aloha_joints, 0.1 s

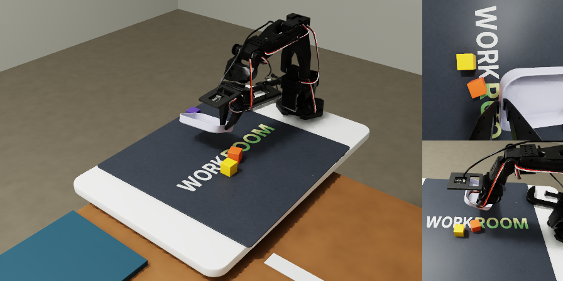R joints 18 3 7 58 97, 245 -73 74, 35 -11 -93, -25 -97 3, 3. Camera 1054 290 606, -75 -38 -54, -45 89 0
[0.312, 0.049, 0.127, 1.011, 1.686, 0.03]

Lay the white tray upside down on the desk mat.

[0.255, -0.096, 0.271, 0.898, 1.554, 0.00]
